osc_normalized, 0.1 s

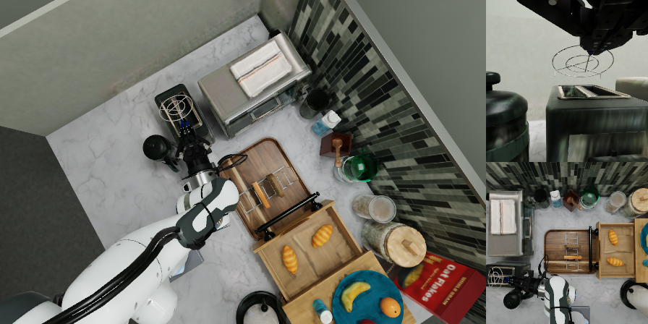R 338 376 262, 17 98 -12, 99 -17 1, 2. Camera 398 90 1043, 6 8 -100, 86 -52 1

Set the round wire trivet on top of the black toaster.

[-0.003, -0.010, -0.051, -0.004, 0.000, 0.002, 0.99]
